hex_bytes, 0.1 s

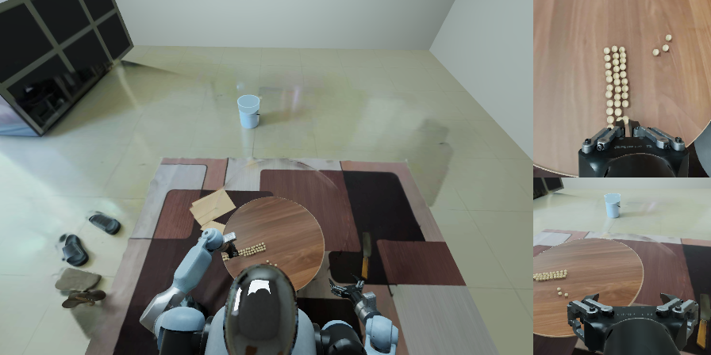R 341 1109 314, -18 60 78, 98 3 20, 104. L -150 1318 489, 33 94 9, 28 -1 -96, 10. Camera 1356, 1 78 62, 100 -1 0

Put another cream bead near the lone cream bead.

8008008008008008000008B78308337E580585AFFF
